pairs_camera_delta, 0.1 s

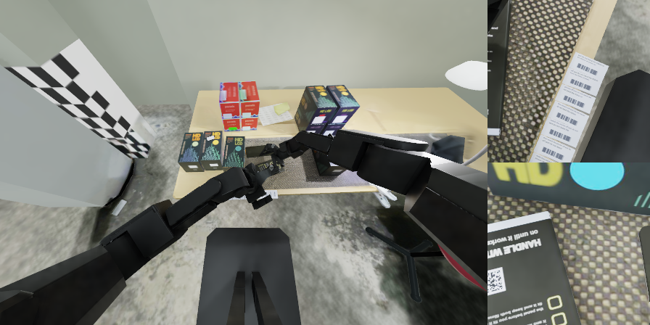R 97 -1 679, -76 39 52, -12 -87 48, 88. L 66 91 516, 51 22 83, 39 80 -46, 98. Base. Camera 627, 0 -50 -87

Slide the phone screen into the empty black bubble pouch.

R: position x=-1 y=+2 z=+0 rotation rx=-0.1 ry=+0.0 rz=-0.1 grip=+2 | L: position x=+10 y=+2 z=+1 rotation rx=-0.3 ry=+0.4 rz=+0.6 grip=+1
